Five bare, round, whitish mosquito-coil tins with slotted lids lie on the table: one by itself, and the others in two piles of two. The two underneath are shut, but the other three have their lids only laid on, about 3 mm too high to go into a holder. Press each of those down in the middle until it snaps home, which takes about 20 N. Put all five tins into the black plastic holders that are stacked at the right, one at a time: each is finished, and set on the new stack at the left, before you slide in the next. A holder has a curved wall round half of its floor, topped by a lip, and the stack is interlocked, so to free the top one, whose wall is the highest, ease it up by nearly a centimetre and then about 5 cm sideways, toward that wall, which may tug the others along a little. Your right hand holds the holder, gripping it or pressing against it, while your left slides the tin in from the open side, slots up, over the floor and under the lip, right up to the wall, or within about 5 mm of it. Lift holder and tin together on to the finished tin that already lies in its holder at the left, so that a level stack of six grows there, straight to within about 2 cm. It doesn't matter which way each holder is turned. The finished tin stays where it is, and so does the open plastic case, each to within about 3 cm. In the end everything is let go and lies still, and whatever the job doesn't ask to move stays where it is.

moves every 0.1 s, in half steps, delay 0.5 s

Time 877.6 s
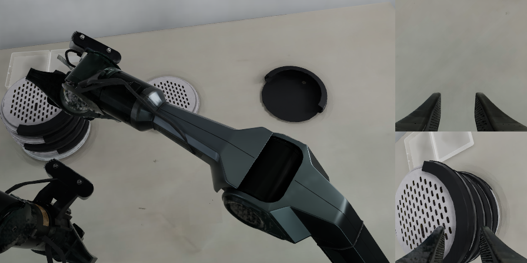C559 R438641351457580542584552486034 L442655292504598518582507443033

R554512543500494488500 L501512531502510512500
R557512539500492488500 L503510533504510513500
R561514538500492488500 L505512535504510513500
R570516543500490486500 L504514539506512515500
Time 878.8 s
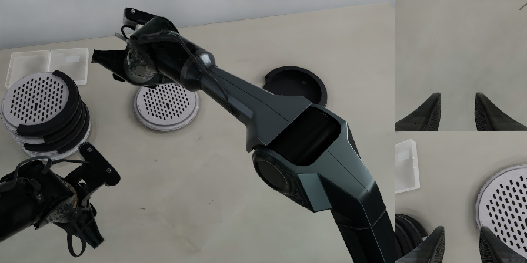C559 R465646370470586542594534497034 L442660306487596526566527430033

R561512526497492491500 L515510535507512509500
R563510524497492491500 L517510537507512509500
R567510523497490491500 L520510540507512509500
R577514524497488491500 L523510546509514509500
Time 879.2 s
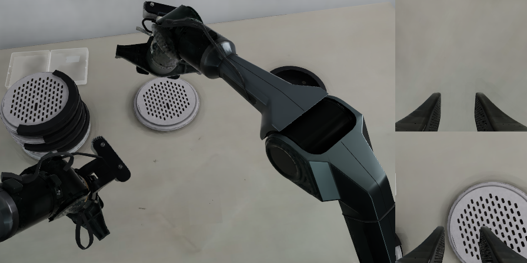C559 R478648377474588541596527502034 L444661312484594531558534426033

R562512520497492493500 L519508535507512507500
R564512518497492493500 L519508535507512507496
R568510519497490493500 L524508540509512507500
R576512518497488491500 L528508545511514508500
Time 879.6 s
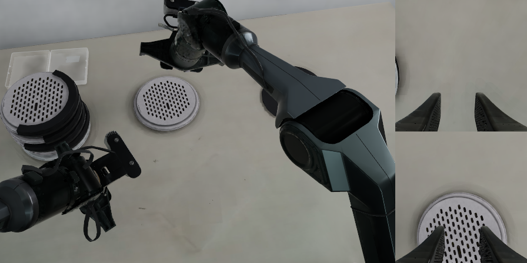C559 R487650381477589540597522506034 L447662318482592535551540424033

R562510516497492493500 L523508536509512505500
R565510512497490493500 L525508536507512505500
R569510511495490493500 L528508539509512505500
R579512510495488493500 L534506544511514508500
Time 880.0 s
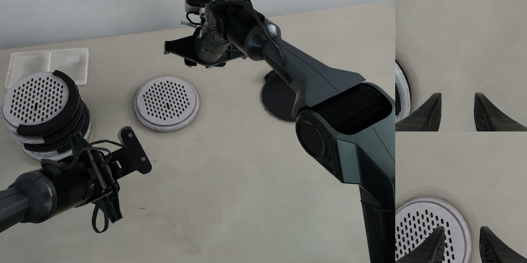C559 R498652384480590538598517511034 L450663323481589541544545422030

R566510508497492495500 L527506535509512505500
R566510504497490495500 L529506535509512505500
R570510505497488495500 L533506537509512505500
R576512506497486495500 L538506542511514506500
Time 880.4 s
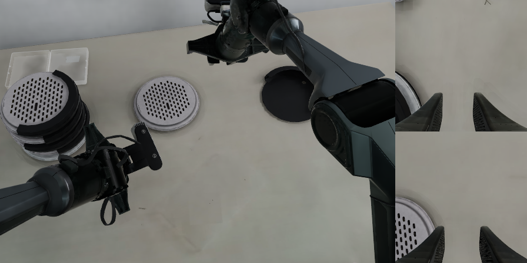C559 R510653387482592536598513516034 L454664329482586547536550421030

R564510504496490497500 L529506533508512503500
R565510500496490497500 L532506531508512503500
R569510497496488497500 L535506534510512503500
R578510496496486497500 L543504539511514506500
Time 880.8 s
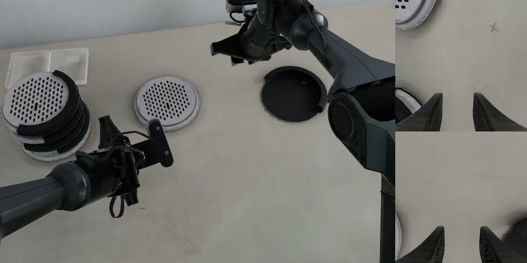C559 R522655388484593534597509522034 L459665335483583553528556422030

R563508498496490499500 L534504531510512503500
R564508494496490499500 L530504527508510503500
R568510490496490499500 L528504527508510503500
R577512488496486497500 L532504527510510503500
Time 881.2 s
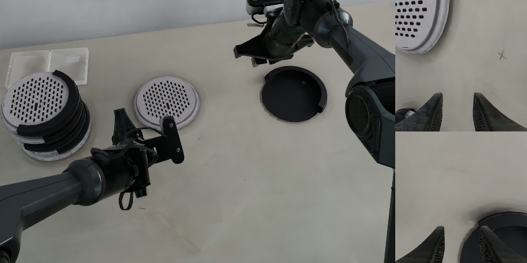C559 R534656389485594532596506528034 L464665340486580558521560423030

R562508491498490500500 L525504522508508503500
R558506489498490500500 L523504520506506501500
R552506488498490502500 L521504519506506501500
R549506487498490502500 L522504517506506501500
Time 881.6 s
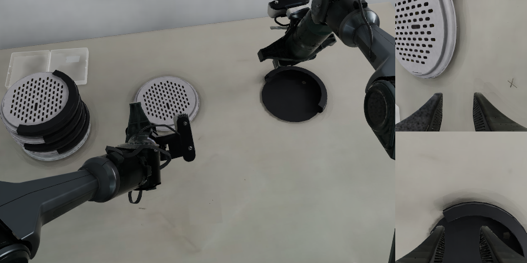C559 R546658389485594529594504533034 L470665345489577563515564425030

R540506490498494502500 L518506515504504503500
R532504491498494502500 L516506513504504503500
R524504490498494502500 L514504512
R520504491 L511504510504504503500
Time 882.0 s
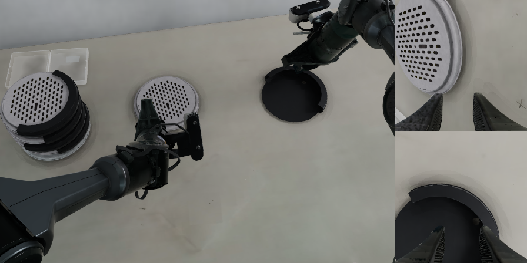C559 R557659387485595528592503539034 L474665348492574566510567426030

R518502491 L511504510
R513502492499498504500 L507504509
R511502494 L509504509502502500500
R513502494499496504500 L509504509
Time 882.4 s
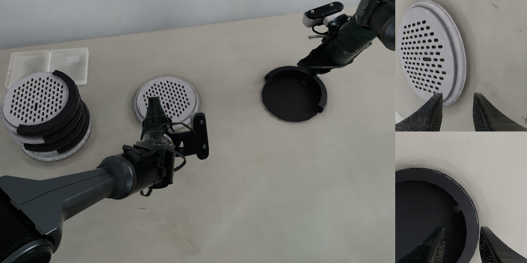C559 R564660386486595527591502542034 L477666350493573568508568428030

R515502496 L511506510504504501500
R511502496 L509506509
R505502497 L505504507
L503504505
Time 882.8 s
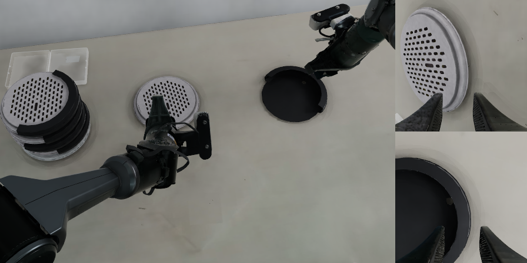C559 R567660385485595526590502544034 L478666351494572569506569428030

L501504504
L501504504
L499504504
L500504502
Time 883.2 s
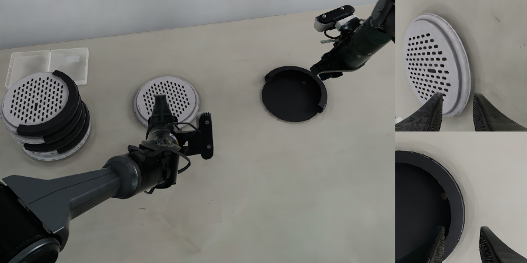C559 R569660384485595526589502545034 L479666351496571570505570429030

hold
hold
hold
hold
